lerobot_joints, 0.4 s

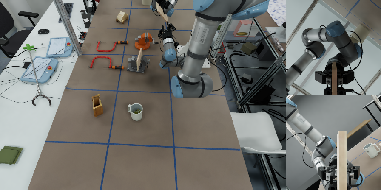R joints 29 -81 99 26 116 55, 270 -155 313, -9 99 -11, 80 0 -60, 10. L joints -13 -122 -81 -210 -93 135, 256 -29 287, 9 -99 12, 80 0 -60, 41. Camera 378 1110 998, 3 -57 -82, -100 -4 0
{"right_j1.pos": 29.2, "right_j2.pos": -81.3, "right_j3.pos": 98.9, "right_j4.pos": 25.8, "right_j5.pos": 116.5, "right_j6.pos": 55.3, "right_grip.pos": 11, "left_j1.pos": -13.3, "left_j2.pos": -121.7, "left_j3.pos": -80.9, "left_j4.pos": -210.5, "left_j5.pos": -92.8, "left_j6.pos": 134.9, "left_grip.pos": 47}

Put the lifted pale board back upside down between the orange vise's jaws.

{"right_j1.pos": 29.2, "right_j2.pos": -81.3, "right_j3.pos": 98.9, "right_j4.pos": 25.8, "right_j5.pos": 116.6, "right_j6.pos": 55.3, "right_grip.pos": 1, "left_j1.pos": -12.9, "left_j2.pos": -126.6, "left_j3.pos": -78.8, "left_j4.pos": -207.6, "left_j5.pos": -92.5, "left_j6.pos": 134.8, "left_grip.pos": 46}
